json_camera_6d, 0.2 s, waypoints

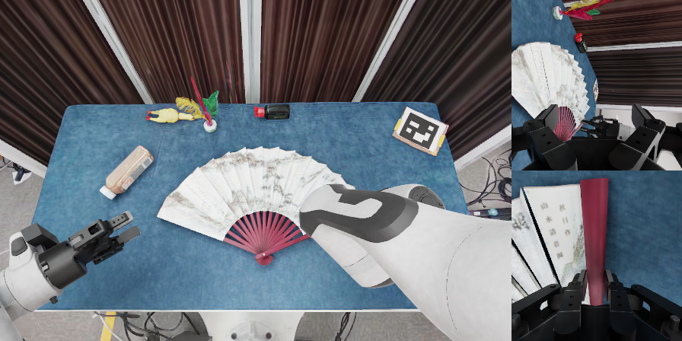R 199 140 742, -17 26 95, 34 92 -19, 21. L -250 109 590, 77 -47 43, 19 -47 -86, 85. Camera 779, -1 -39 -92
{"right": {"position": [0.199, 0.140, 0.742], "rotation": [0.926, -0.288, 0.244, 0.337, 0.921, -0.193], "gripper": 0.021}, "left": {"position": [-0.250, 0.109, 0.590], "rotation": [-0.611, -0.745, 0.268, 0.194, -0.468, -0.862], "gripper": 0.085}}

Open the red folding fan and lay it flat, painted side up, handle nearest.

{"right": {"position": [0.199, 0.139, 0.744], "rotation": [0.926, -0.290, 0.242, 0.339, 0.921, -0.192], "gripper": 0.000}, "left": {"position": [-0.251, 0.107, 0.583], "rotation": [-0.608, -0.746, 0.270, 0.190, -0.467, -0.863], "gripper": 0.085}}
